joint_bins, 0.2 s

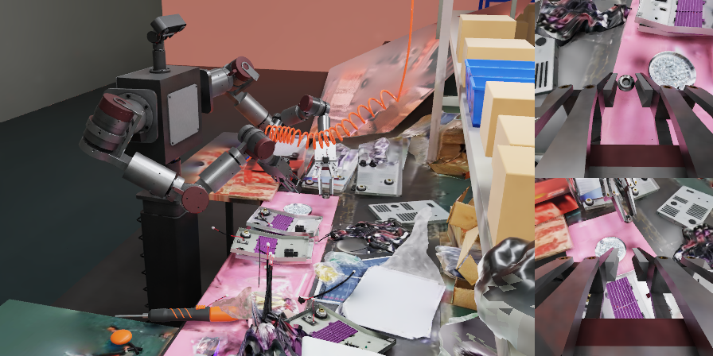R joints 151 -97 -110 -70 41 84 -21, 390 99 138, 22 67 -71, 95 -31 0, 20. L joints 55 63 -75 -90 -63 81 36, 459 283 66, 21 -62 -76, -95 -32 -1, 28. Camera 937 -1679 855, -32 88 -34, 94 34 0

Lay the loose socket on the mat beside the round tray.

128 128 128 128 128 128 128 67 150 123 119 115 122 127 140 0
